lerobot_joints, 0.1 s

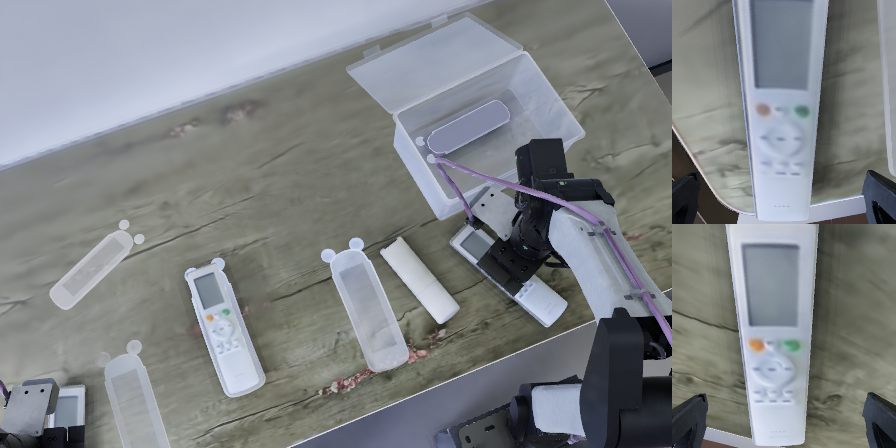R joints -19 85 50 -53 1 -44, 227 -310 77, 2 -2 -100, 42 -91 3, 82. L joints 39 93 57 -53 0 55, 207 401 74, 0 1 -100, -28 -96 -1, 83. Camera 72 38 1047, 29 -12 -95, -37 -93 0
{"right_j1.pos": -19.0, "right_j2.pos": 85.5, "right_j3.pos": 50.0, "right_j4.pos": -52.8, "right_j5.pos": 0.9, "right_j6.pos": -43.9, "right_grip.pos": 91, "left_j1.pos": 39.4, "left_j2.pos": 93.5, "left_j3.pos": 56.7, "left_j4.pos": -53.1, "left_j5.pos": -0.2, "left_j6.pos": 55.4, "left_grip.pos": 93}

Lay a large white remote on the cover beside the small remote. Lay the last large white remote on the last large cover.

{"right_j1.pos": -19.8, "right_j2.pos": 86.7, "right_j3.pos": 48.9, "right_j4.pos": -53.0, "right_j5.pos": 0.1, "right_j6.pos": -44.6, "right_grip.pos": 92, "left_j1.pos": 39.7, "left_j2.pos": 94.2, "left_j3.pos": 56.7, "left_j4.pos": -52.7, "left_j5.pos": -0.5, "left_j6.pos": 55.6, "left_grip.pos": 92}
